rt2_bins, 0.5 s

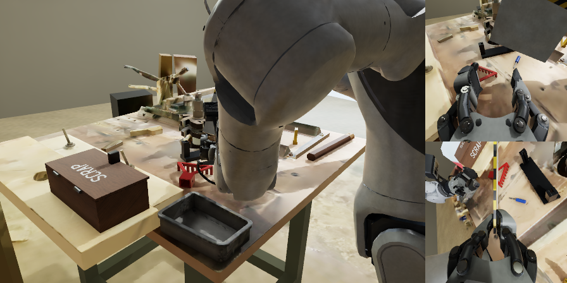R 369 10 179, 23 81 -53, 66 -53 -53, 4. L 354 235 119, 80 -57 -18, -58 -82 0, 56. Camera -155 789 427, 64 -67 -37, -73 -69 0

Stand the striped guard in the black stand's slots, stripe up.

0 161 138 144 75 105 170 255 128 128 128 128 128 128 138
